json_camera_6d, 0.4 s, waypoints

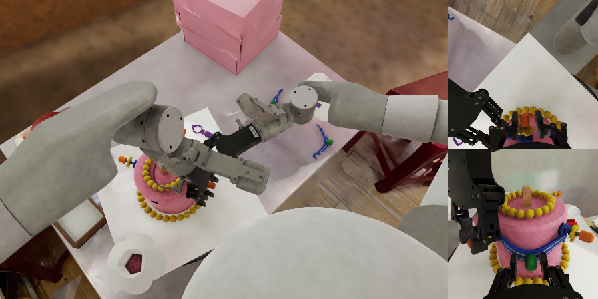R -44 27 679, -87 49 -5, -47 -80 38, 33. L -29 73 614, 29 40 87, -28 90 -33, 24. Camera 897, 0 -42 -91
{"right": {"position": [-0.044, 0.027, 0.679], "rotation": [-0.150, -0.351, -0.924, -0.469, -0.798, 0.379], "gripper": 0.033}, "left": {"position": [-0.029, 0.073, 0.614], "rotation": [0.913, 0.148, -0.380, -0.282, 0.903, -0.325], "gripper": 0.024}}

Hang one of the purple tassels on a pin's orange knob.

{"right": {"position": [-0.011, 0.003, 0.685], "rotation": [-0.148, -0.252, -0.956, -0.525, -0.799, 0.292], "gripper": 0.034}, "left": {"position": [-0.055, 0.046, 0.576], "rotation": [0.878, 0.288, -0.381, -0.409, 0.866, -0.287], "gripper": 0.025}}
